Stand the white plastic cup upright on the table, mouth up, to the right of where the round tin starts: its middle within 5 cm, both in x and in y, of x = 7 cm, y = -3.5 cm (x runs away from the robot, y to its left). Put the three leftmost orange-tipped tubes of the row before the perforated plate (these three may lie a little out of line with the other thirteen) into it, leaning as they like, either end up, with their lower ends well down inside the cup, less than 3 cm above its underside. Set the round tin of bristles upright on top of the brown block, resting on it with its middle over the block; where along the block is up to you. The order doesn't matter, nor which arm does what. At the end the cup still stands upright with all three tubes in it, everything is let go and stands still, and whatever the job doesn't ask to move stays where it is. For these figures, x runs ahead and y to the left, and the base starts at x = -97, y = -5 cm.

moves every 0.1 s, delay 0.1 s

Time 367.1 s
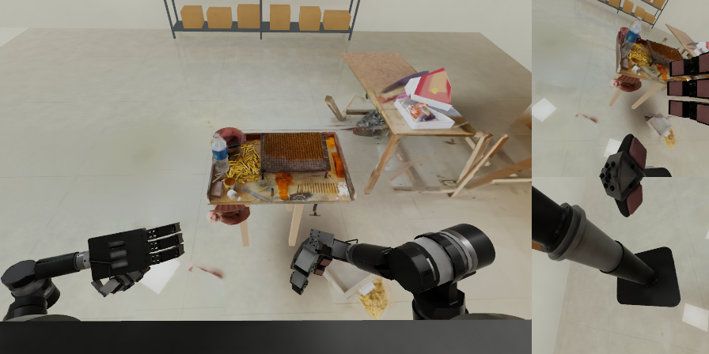C551 R525663295410543509543590495117e585649246 L415692326556577469449503414084e383652237 E500550

B520490504
B520490504
B520489504
B520489503
B520489504
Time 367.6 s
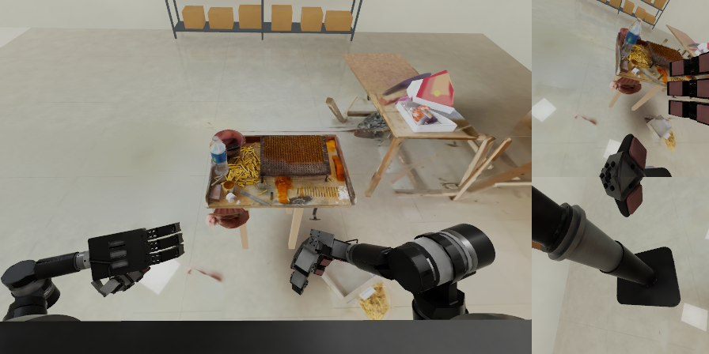C550 R522664298410543509543590495117e582651249 L411693328556577469449503414084e380654239 E500550

B520490504
B520490504
B520490504
B520490504
B520490504
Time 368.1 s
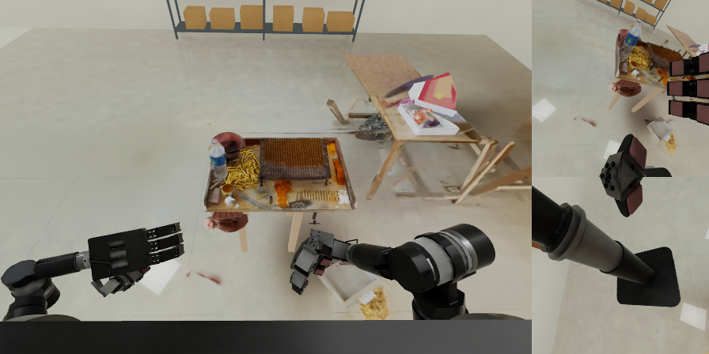C551 R525663297410543508543590495117e586649248 L414692326556577470450503414084e384652237 E500550

B520490504
B520489504
B520489503
B521489503
B521490504
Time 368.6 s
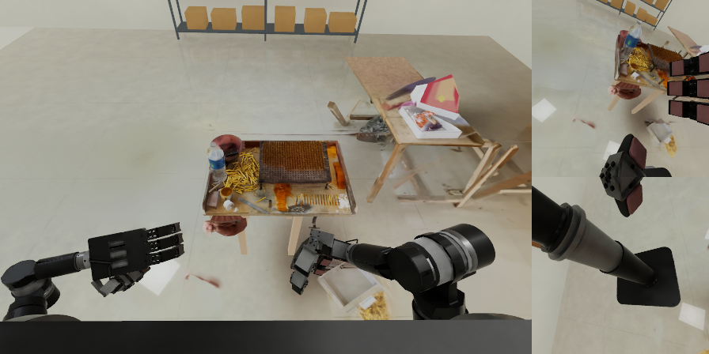C550 R525663299410543508543590495117e586649251 L415692329556577469449503414084e384652240 E500550

B521490504
B520490504
B520490504
B520490504
B520490504
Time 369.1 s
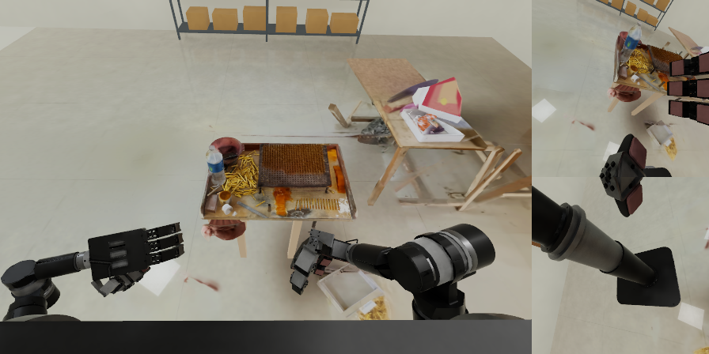C550 R530661299410543509543590495117e590648250 L419690329556577469449503414084e388651240 E500550

B520489504
B520489504
B520489504
B520490503
B520490503
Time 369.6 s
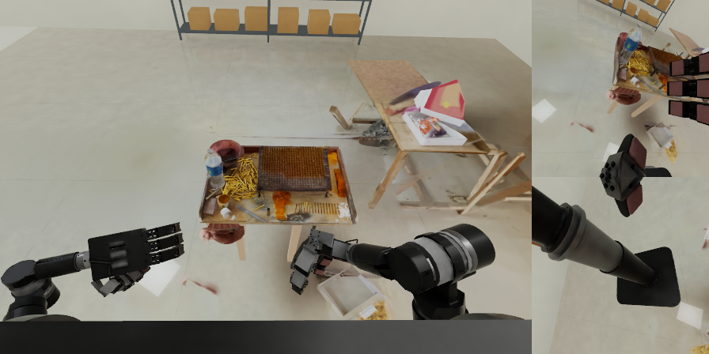C550 R529665298410543509543590495117e590652248 L419694328556577469449503414084e387655238 E500550

B520490503
B520490504
B520489504
B520489504
B520489504
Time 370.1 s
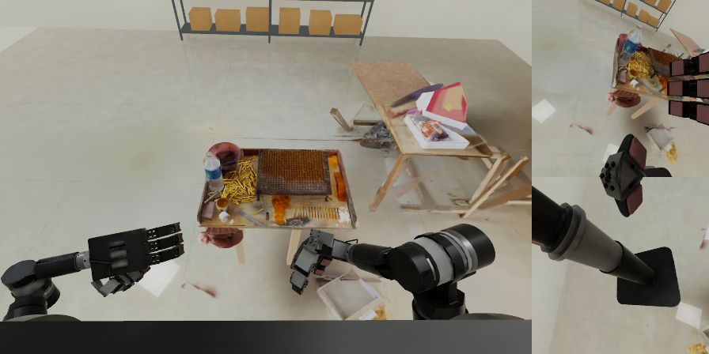C551 R530662295410543509543590495117e590648246 L419691325556577469449503414084e387651236 E500550

B520490504
B520490504
B520490504
B520490504
B520490504
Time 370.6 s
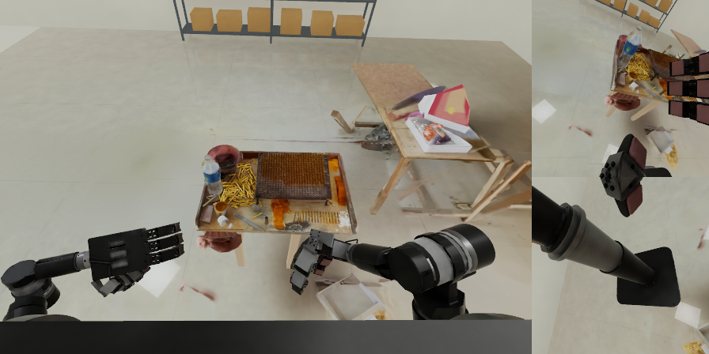C551 R525664297410543509543590495117e586651248 L415693327556577469449503414084e383654238 E500550

B520490504
B520489504
B520489503
B520489504
B520489504
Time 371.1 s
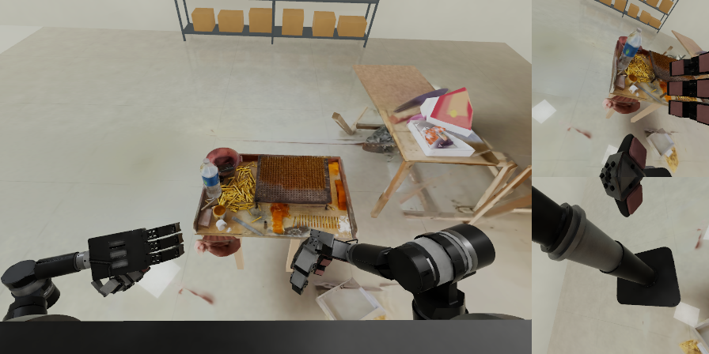C550 R522664296411543511543590494117e581651245 L413693329555577468447503415084e379654240 E500550

B520490504
B520490504
B520490504
B520490504
B520490503
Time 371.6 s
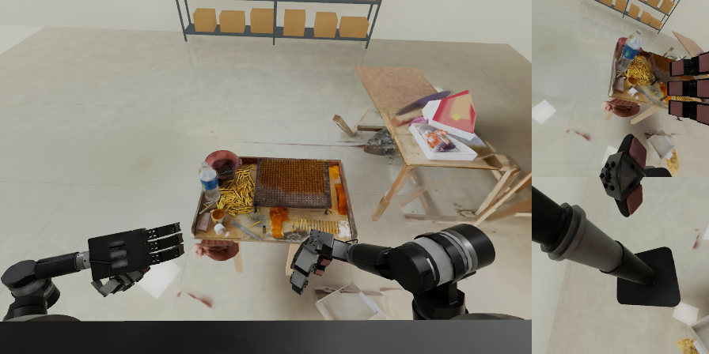C550 R524662297410543509543590495117e584649248 L414692328556577469449503414084e382652239 E500550

B520490503
B520489504
B520489504
B520489504
B520489504
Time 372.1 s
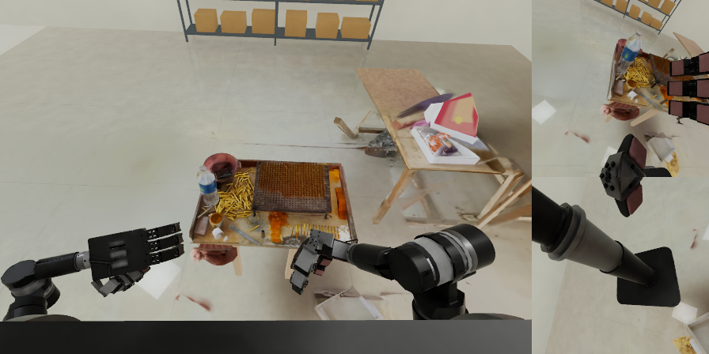C550 R529661300410543509543590495117e590647250 L419690329556577469449503414084e387650240 E500550

B520490504
B520490504
B520490504
B520490504
B520490504
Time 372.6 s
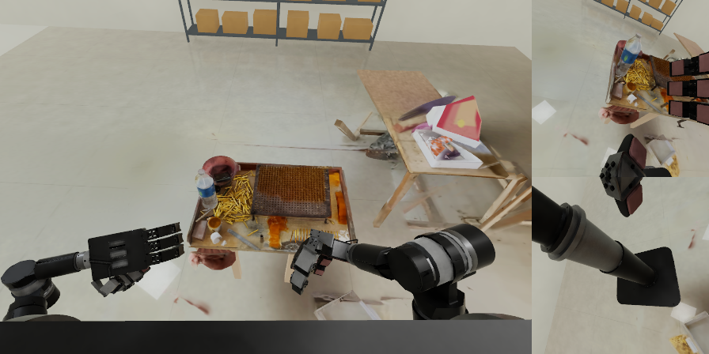C550 R524662299410543509543590495117e584649249 L413691329556577469449503414084e382652240 E500550

B520489504
B520489504
B520489504
B520489503
B520490503
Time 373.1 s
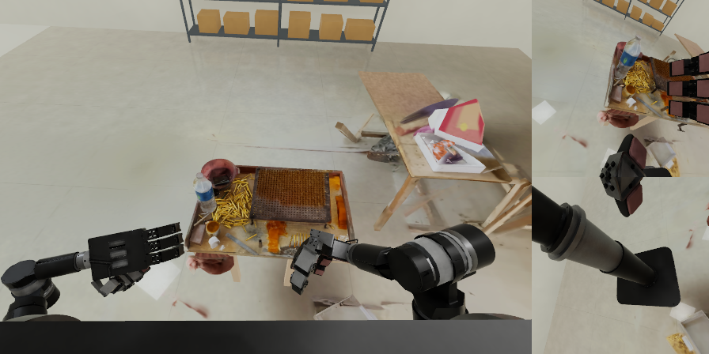C550 R525665297410543509543590495117e586651248 L415694327556577469449503414084e383654238 E500550

B520490504
B520490504
B520490504
B520490504
B520490504
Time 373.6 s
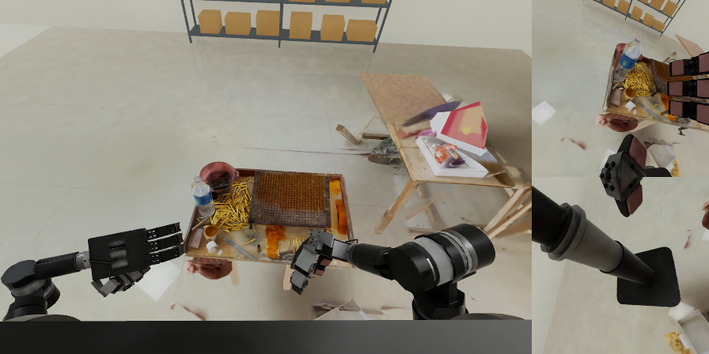C551 R529670296410543508543590495117e589656247 L418699325556577470449503414084e387659236 E500550

B520489504
B520489504
B519489504
B519489503
B519490504
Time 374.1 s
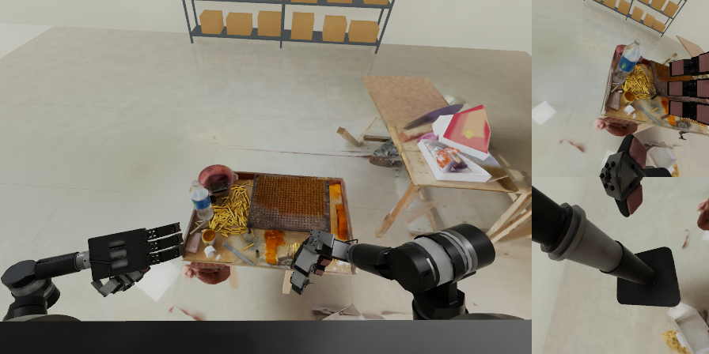C550 R527662297410543510543590495117e587648247 L416691328556577469448503415084e384651239 E500550

B520490504
B520490504
B520490504
B520489503
B520489504
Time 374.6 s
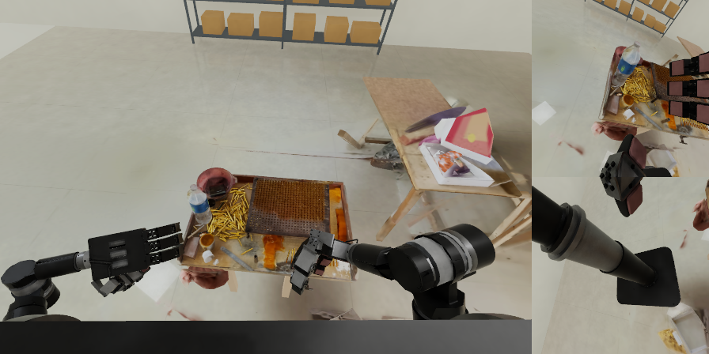C552 R526668296410543509543590495117e587654248 L415697326556577469449503414084e384657237 E500550

B520489504
B520489504
B520490504
B520490504
B520490504
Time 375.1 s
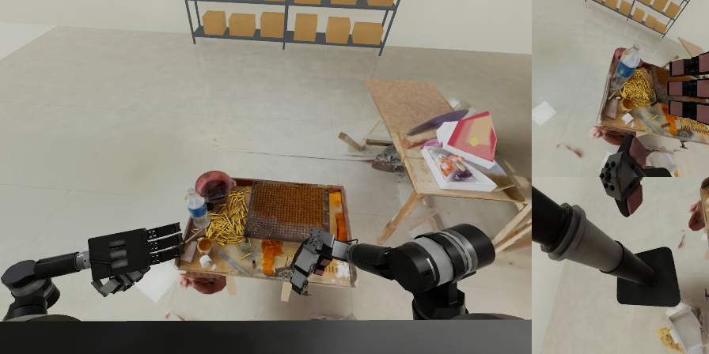C551 R524664296410543509543590495117e584650247 L413693326556577469449503414084e382653236 E500550

B520490503
B520489503
B520489504
B520489504
B520490504
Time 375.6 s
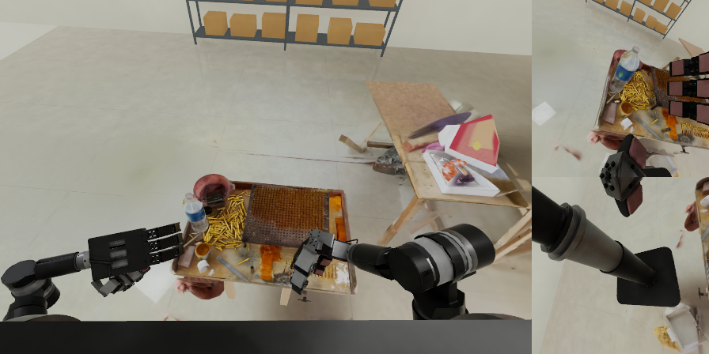C550 R525664296410543510543590495117e585651247 L415693328555577469448503415084e382654239 E500550

B520490504
B520490504
B520490504
B520489504
B520489504
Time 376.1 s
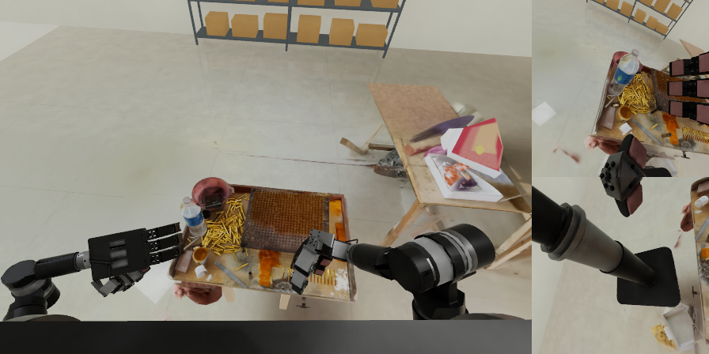C550 R524664298410543510543590495117e583650249 L413693330555577469448503415084e381653241 E500550

B520489504
B520489504
B519490503
B519490503
B519490504
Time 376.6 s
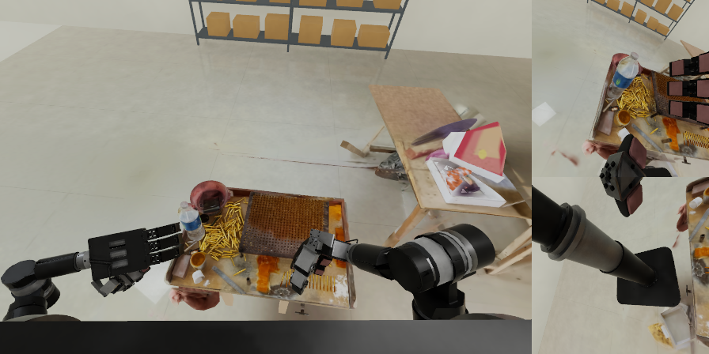C551 R528666298410543509543590495117e589652249 L418695328556577469449503414084e387655238 E500550

B520490504
B520489504
B520489504
B520489504
B520489504
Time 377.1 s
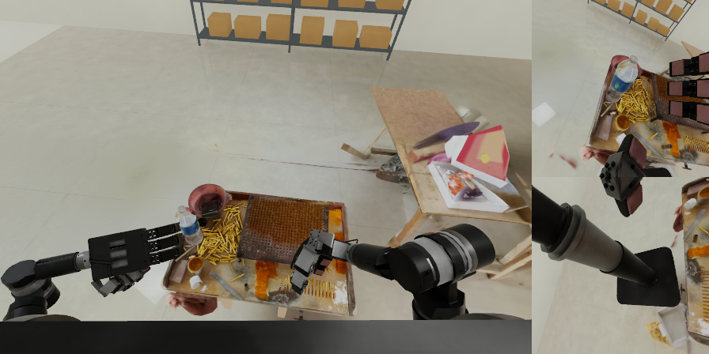C551 R523664292410543509543590495117e583650243 L412693323556577469449503414084e380653234 E500550

B520490504
B520490504
B520490503
B520489503
B515491503
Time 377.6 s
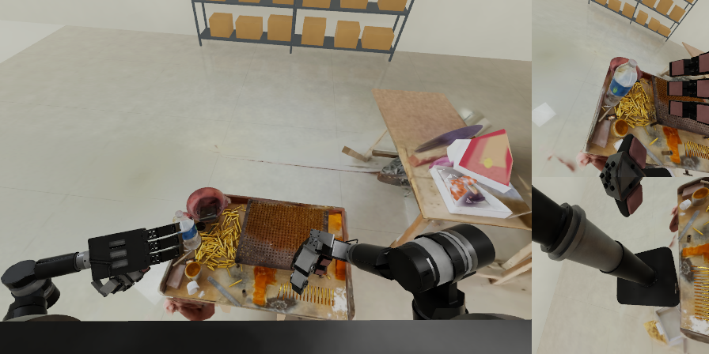C550 R527666297410543509543590495117e587653248 L417695328556577469448503414084e385656239 E500550

B510493502
B506495502
hold
hold
hold
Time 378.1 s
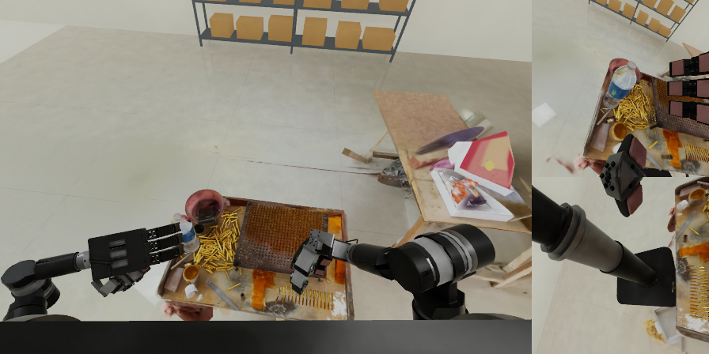C550 R527662299410543507543590496117e588649251 L416691328556577470450503413084e386652238 E500550

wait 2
R500507500e500507501 L500507500e500507500
R500514500e500514501 L500514500e500514500
R500518500e499517500 L500518500e500518500
R500518500e499517500 L500518500e500517500
R500517500e500517501 L500517500e500517500
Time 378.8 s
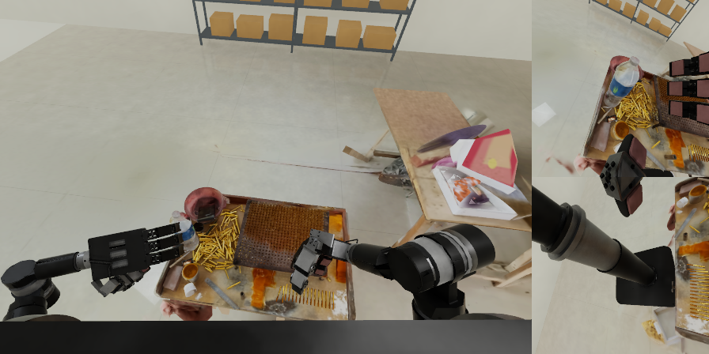C551 R527665297410544509543590495117e587652248 L417695328556577469449503414084e385655239 E500550

R500517500e500517501 L500517500e500518500
R500518500e499517500 L500518500e500518500
R500518500e499518500 L500518500e500518500
R500518500e500517500 L500518500e500517500
R500518500e500517500 L500518500e500517500
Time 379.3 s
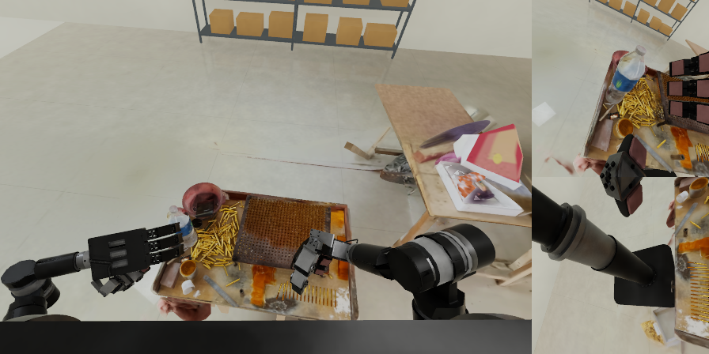C550 R524664296410543510543590495117e584651246 L414694328555577468448503415084e381654239 E500550

R500517500e499517501 L500517500e500518500
R500518500e499518501 L500518500e500518500
R500518500e500517500 L500518500e500517500
R500518500e500517500 L500518500e500517500
R500517500e499517501 L500518500e500517500
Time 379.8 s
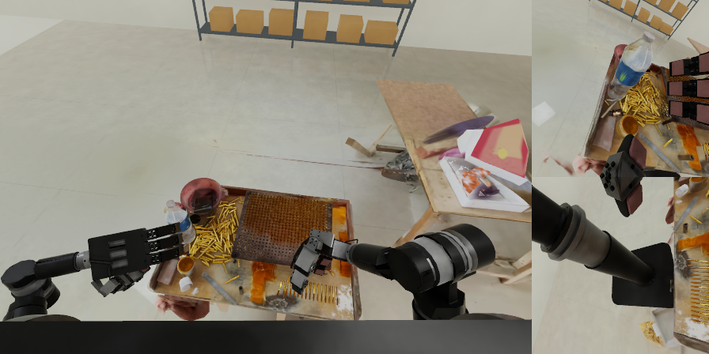C551 R526664294410543509543590495117e586651245 L415693324556577469449503414084e384654235 E500550

R500518500e499517501 L500518500e500518500
R500518500e500517500 L500517500e500518500
R500518500e500517500 L500517500e500517500
R500517500e499517500 L500518500e500517500
R500517500e499517501 L500518500e500518500
